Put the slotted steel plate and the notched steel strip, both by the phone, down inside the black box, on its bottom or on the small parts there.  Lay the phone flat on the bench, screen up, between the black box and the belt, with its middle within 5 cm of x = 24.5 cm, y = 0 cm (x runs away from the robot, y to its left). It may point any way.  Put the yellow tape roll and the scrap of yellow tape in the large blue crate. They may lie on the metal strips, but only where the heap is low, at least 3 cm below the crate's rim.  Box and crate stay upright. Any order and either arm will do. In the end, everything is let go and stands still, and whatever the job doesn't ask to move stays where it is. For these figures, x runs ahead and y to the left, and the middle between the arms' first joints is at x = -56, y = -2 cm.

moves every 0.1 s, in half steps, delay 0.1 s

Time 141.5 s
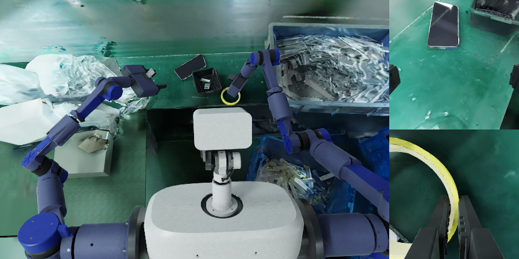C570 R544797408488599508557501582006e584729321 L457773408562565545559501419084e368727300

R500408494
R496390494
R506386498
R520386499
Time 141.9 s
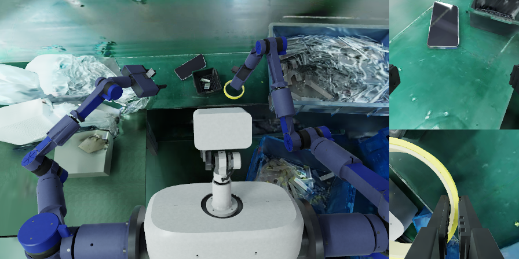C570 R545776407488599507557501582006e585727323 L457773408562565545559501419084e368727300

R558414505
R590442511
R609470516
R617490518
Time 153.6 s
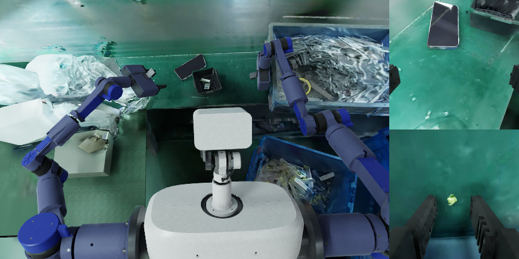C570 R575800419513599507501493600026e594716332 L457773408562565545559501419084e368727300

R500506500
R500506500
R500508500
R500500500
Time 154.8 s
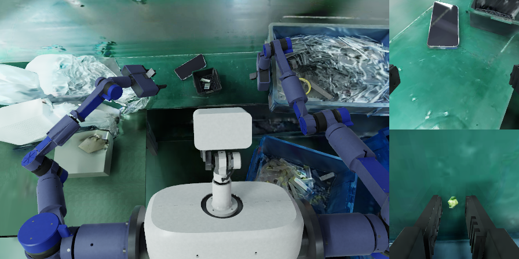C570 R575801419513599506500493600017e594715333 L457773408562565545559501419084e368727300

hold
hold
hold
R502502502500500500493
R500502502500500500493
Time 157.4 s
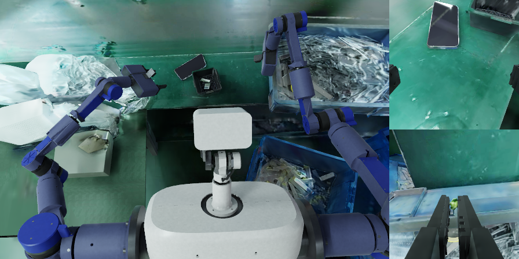C570 R573761415508600506512493599006e598715333 L457773408562565545559501419084e368727300

R592486493499520510494
R595496491499520510494
R595500491499520510494
R595500491499518510494
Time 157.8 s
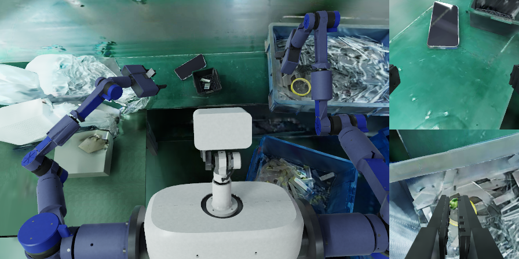C570 R593758413501600504527496596006e610720332 L457773408562565545559501419084e368727300

R594508493500520508494
R594518495500520508494
R578544496500516508494
R564566497500512506494
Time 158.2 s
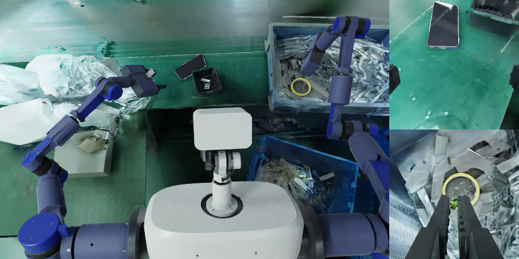C570 R613761412495600505541498591006e621725330 L457773408562565545559501419084e368727300

R540580500500506504494
R522590503
R512592503
R508594502
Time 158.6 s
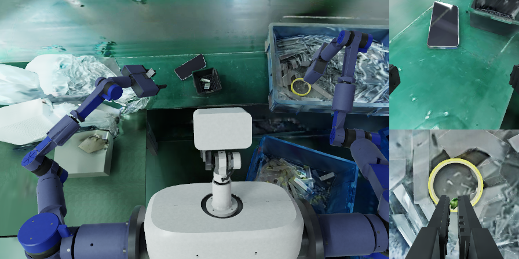C570 R620779413492600505545499589006e624731326 L457773408562565545559501419084e368727300

R504584504
R502574502
R502554500
R500538500
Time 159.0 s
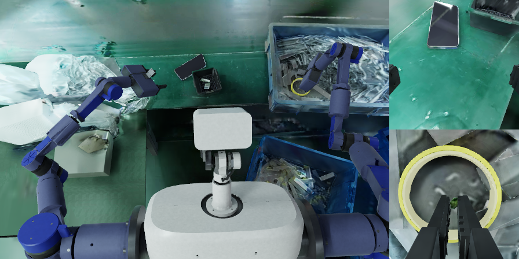C570 R622796413492600505545499589006e624734323 L457773408562565545559501419084e368727300

R500518500
hold
hold
hold
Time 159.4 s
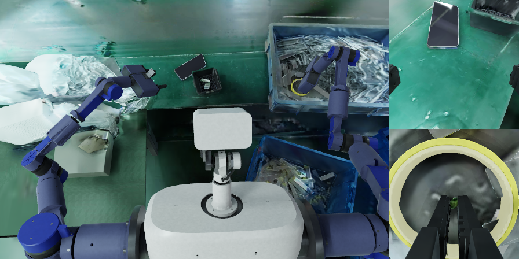C570 R622800413492600505545499589006e624734323 L457773408562565545559501419084e368727300

R500500500500502500519
R500500500500502500519
R500500500500500500510
hold
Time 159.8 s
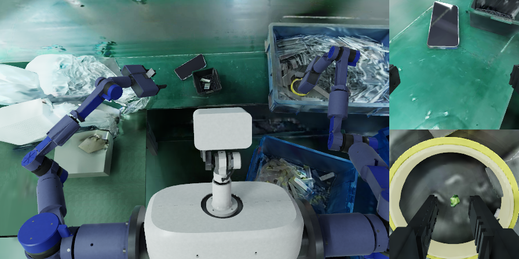C570 R622800413492600505545499589024e624734323 L457773408562565545559501419084e368727300

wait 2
R500488500
R500474500
R500452498
R500436496
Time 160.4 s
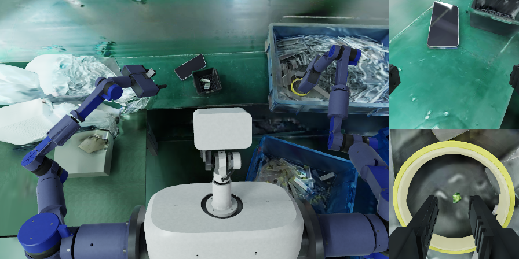C570 R621796413492600504545500589024e624734323 L457773408562565545559501419084e368727300

R502416498
R500400496
R500392494
R500390492
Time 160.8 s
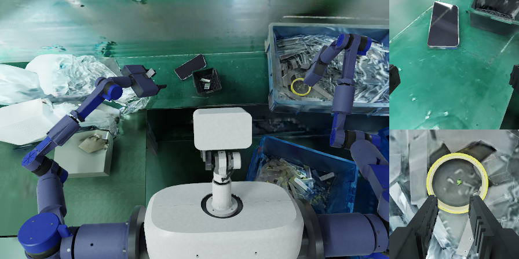C570 R621777411492600504545500589024e625731325 L457773408562565545559501419084e368727300

R501402472
R502414452
R505442444
R505466444
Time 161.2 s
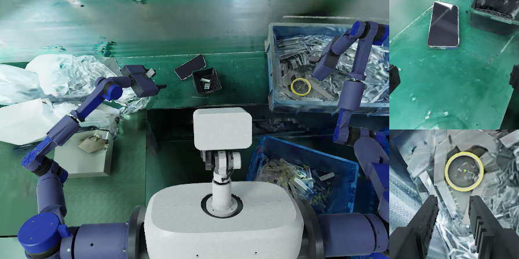C570 R621756405492600505545499589024e627729326 L457773408562565545559501419084e368727300

R502482456
R502492470e523510487
R501498484e520504493
R502500496
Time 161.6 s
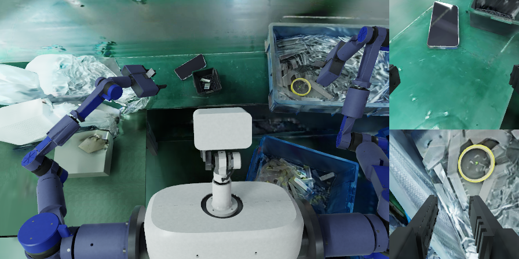C570 R622753396491600505546499589024e631732323 L457773408562565545559501419084e368727300

hold
hold
hold
hold
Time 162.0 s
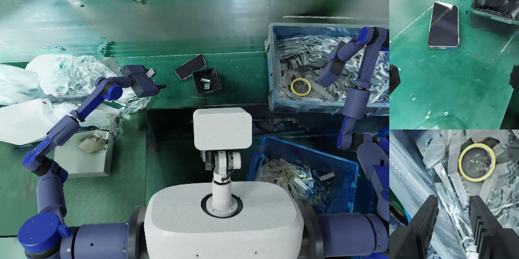C570 R622753396492600505545499589024e631732323 L457773408562565545559501419084e368727300

hold
hold
hold
hold
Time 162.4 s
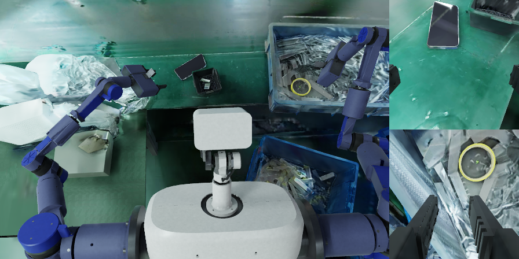C570 R622753396492600505545499589024e631732323 L457773408562565545559501419084e368727300

hold
hold
hold
hold
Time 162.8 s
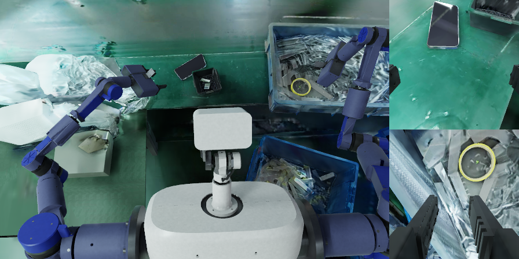C570 R622753396492600505545499589024e631732323 L457773408562565545559501419084e368727300

done
